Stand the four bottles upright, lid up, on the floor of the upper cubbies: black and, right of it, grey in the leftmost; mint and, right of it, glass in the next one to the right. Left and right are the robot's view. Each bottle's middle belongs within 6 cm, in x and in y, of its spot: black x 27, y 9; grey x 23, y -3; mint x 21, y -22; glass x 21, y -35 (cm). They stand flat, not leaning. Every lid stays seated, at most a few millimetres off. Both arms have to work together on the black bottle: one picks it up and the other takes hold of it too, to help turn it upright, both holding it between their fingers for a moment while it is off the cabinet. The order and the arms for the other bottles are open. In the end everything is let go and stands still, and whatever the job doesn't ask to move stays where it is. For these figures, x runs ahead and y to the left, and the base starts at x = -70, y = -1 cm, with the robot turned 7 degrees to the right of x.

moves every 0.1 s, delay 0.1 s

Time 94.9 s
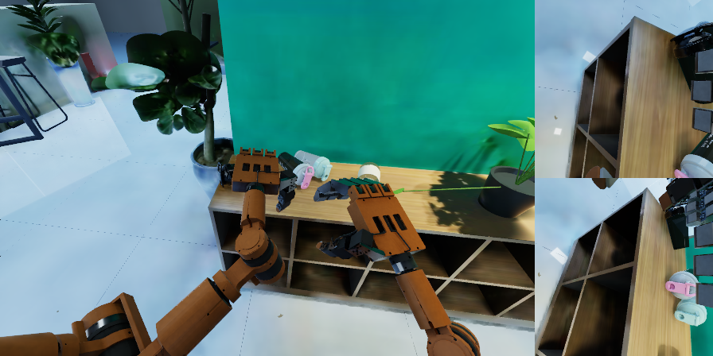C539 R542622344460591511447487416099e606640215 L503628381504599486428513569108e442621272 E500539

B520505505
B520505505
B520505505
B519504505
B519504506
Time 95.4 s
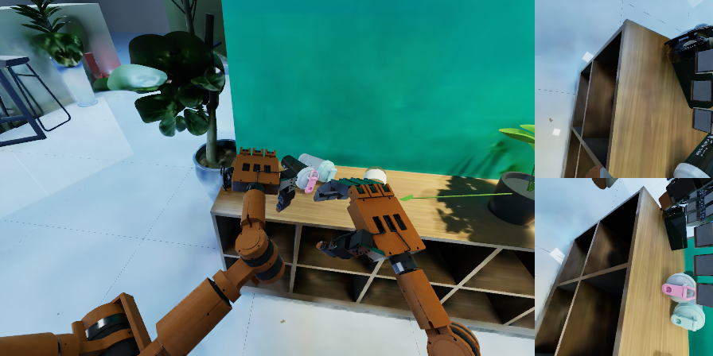C539 R542621343460591512447487416099e606639213 L503627379504599486428513569108e442621271 E500539

B519504505
B519504505
B519504505
B519504505
B519504505
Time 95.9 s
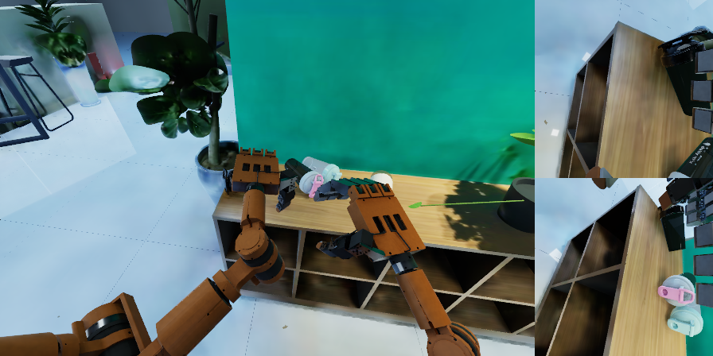C539 R542622342460591511447487416099e606640212 L503628378504599486428513569108e442622270 E500539

B519504506
B519504506
B519504505
B519504505
B519504505
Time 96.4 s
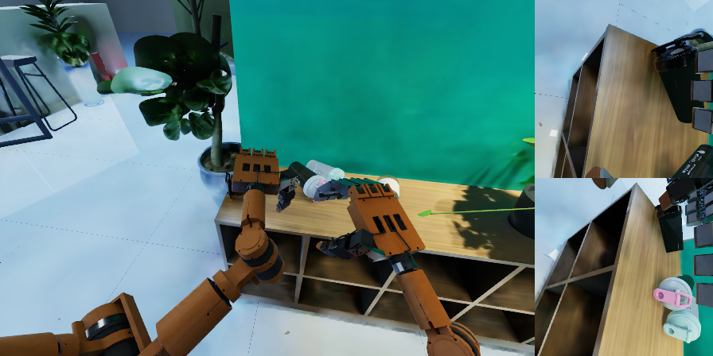C540 R536618341460591512447487416099e600635211 L498623378504599486428513569108e437617270 E500539

B519504505
B519504505
B519504505
B519504505
B520505505
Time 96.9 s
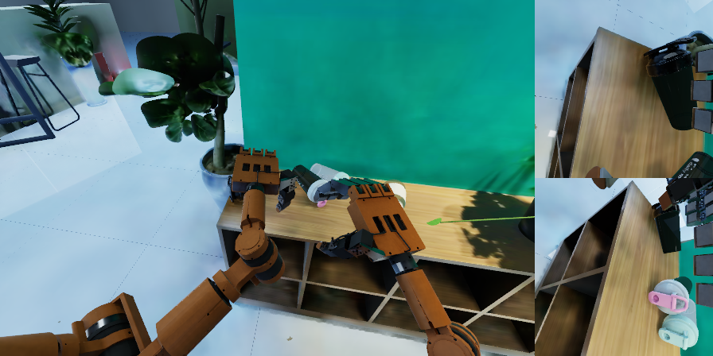C539 R539623339460591511447487416099e604641210 L500629376504599486428513568108e440622266 E500539

B520505505
B520505505
B519504505
B519504506
B519504506
